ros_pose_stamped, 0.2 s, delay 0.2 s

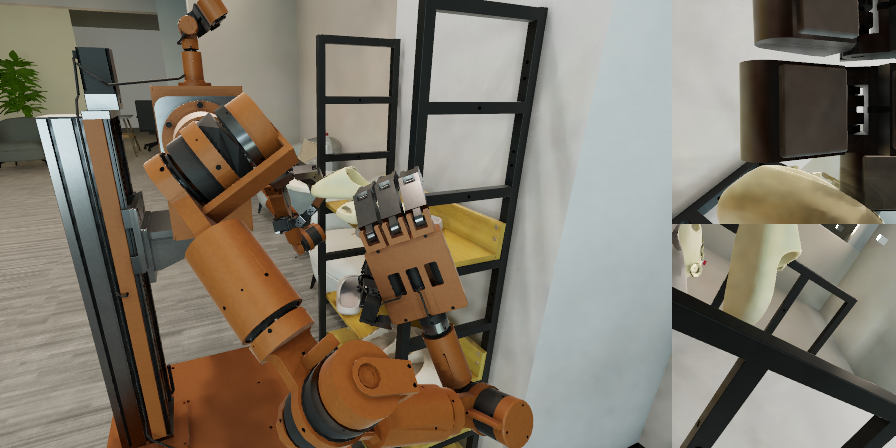R 285 -351 972, 44 86 -24, -51 2 -86, 81, tips -133 -43 139, -184 -134 130, -161 -164 126, -135 -189 114. L 295 14 969, 92 -39 4, 9 31 95, 0, tips -141 68 119, -134 105 118, -64 80 87, -42 104 77. Camera -31 -916 1230, 35 87 -34, 93 -37 0
right_pose: {position: {x: 0.2852, y: -0.3515, z: 0.9715}, orientation: {x: -0.698, y: 0.363, z: 0.002, w: 0.617}}
right_gripper: {position: 0.0805}
right_thumb: {thumb_x: -0.1328, thumb_y: -0.0427, thumb_z: 0.1392}
right_index: {index_x: -0.1836, index_y: -0.1336, index_z: 0.1295}
right_middle: {middle_x: -0.1614, middle_y: -0.1641, middle_z: 0.1264}
right_ring: {ring_x: -0.1348, ring_y: -0.1887, ring_z: 0.1141}
left_pose: {position: {x: 0.2954, y: 0.0144, z: 0.9694}, orientation: {x: 0.507, y: 0.471, z: 0.294, w: 0.659}}
left_gripper: {position: 0.0000}
left_thumb: {thumb_x: -0.1411, thumb_y: 0.0678, thumb_z: 0.1186}
left_index: {index_x: -0.1340, index_y: 0.1047, index_z: 0.1177}
left_middle: {middle_x: -0.0639, middle_y: 0.0803, middle_z: 0.0875}
left_ring: {ring_x: -0.0423, ring_y: 0.1041, ring_z: 0.0767}

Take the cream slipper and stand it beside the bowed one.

right_pose: {position: {x: 0.2853, y: -0.3515, z: 0.9714}, orientation: {x: -0.698, y: 0.363, z: 0.002, w: 0.617}}
right_gripper: {position: 0.0801}
right_index: {index_x: -0.1842, index_y: -0.1340, index_z: 0.1293}
right_middle: {middle_x: -0.1620, middle_y: -0.1646, middle_z: 0.1262}
right_ring: {ring_x: -0.1348, ring_y: -0.1886, ring_z: 0.1140}
left_pose: {position: {x: 0.3198, y: 0.0928, z: 0.9781}, orientation: {x: 0.428, y: 0.544, z: 0.400, w: 0.600}}
left_thumb: {thumb_x: -0.1415, thumb_y: 0.0677, thumb_z: 0.1186}
left_index: {index_x: -0.1339, index_y: 0.1046, index_z: 0.1175}
left_middle: {middle_x: -0.0638, middle_y: 0.0802, middle_z: 0.0874}
left_ring: {ring_x: -0.0423, ring_y: 0.1040, ring_z: 0.0766}
